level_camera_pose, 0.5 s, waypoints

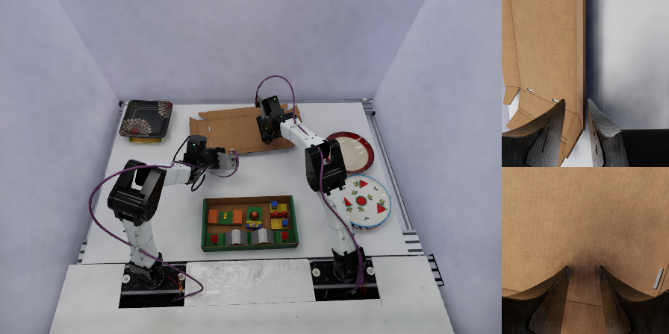R 73 933 711, -20 80 57, 94 0 33, 30. L -131 920 611, 50 58 64, 11 69 -71, 23. Camera 953, 0 86 51, 100 -1 0
R518733428480580557594500533030 L467730403550558564511569429023

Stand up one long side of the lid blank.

R518733428480580556594500533030 L467727405551554567513572432024
